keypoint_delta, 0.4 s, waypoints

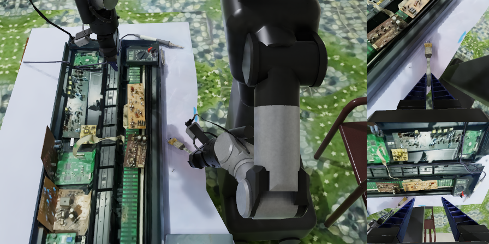R -226 939 903, 0 100 1, -5 -1 100, 72. L 38 1117 641, -41 79 45, 75 1 66, 12. Camera 1183, 0 82 57, 100 0 0

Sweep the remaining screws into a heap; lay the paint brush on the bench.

R500500500500500496499500505 L477472432515501504529501526
